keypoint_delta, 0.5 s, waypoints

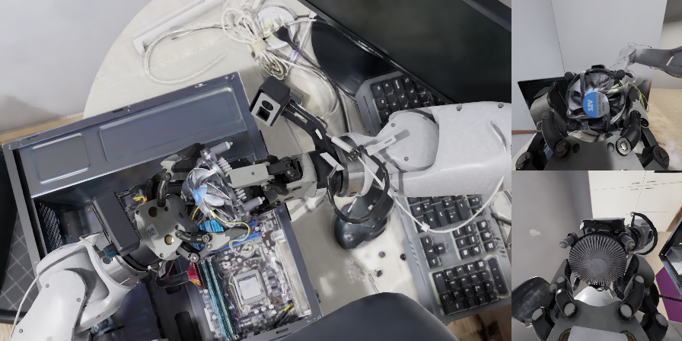R -42 831 161, -94 -24 -26, -22 97 -13, 98. L -37 821 168, 78 -43 46, 51 0 -86, 100. Camera 1277, 0 97 22, 100 0 0

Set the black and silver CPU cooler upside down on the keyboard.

R499498500492537494508463504 L500500499509500485492500515
